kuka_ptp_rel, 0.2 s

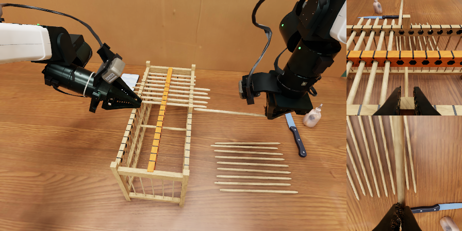R joints 1 102 93 -76 1 -86, 347 -249 179, 10 -2 -100, 99 -5 10, 5. L joints -3 110 83 -62 66 89, 351 80 187, -4 -91 -41, -100 4 0, 12. Camera 23 -31 523, 66 3 -75, 7 -100 2

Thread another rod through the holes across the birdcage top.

R: PTP_REL {A1 0.74, A2 -0.01, A3 -0.04, A4 0.04, A5 -0.10, A6 0.03}
R: GRIP(0.0)
L: PTP_REL {A1 -0.06, A2 -0.06, A3 0.05, A4 0.02, A5 0.00, A6 -0.14}
L: GRIP(0.0)
